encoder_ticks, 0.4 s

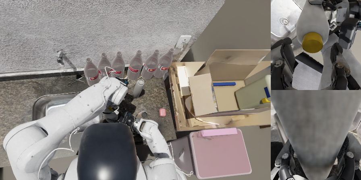R joints -100 -60 79 -128 -59 -35 19, 334 -34 135, 48 88 -6, 88 -48 1, 84. L joints 108 94 -140 -86 -79 16 -71, 330 -36 292, 0 0 -100, -56 -83 0, 65. Camera 102 -21 1194, 32 -15 -94, -8 -99 13
908,1362,2952,592,1379,1647,2260,84,3279,3118,461,1064,1154,2229,1241,65

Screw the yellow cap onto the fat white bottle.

908,1362,2952,592,1379,1647,2260,45,3206,2909,485,976,1163,2153,1232,66
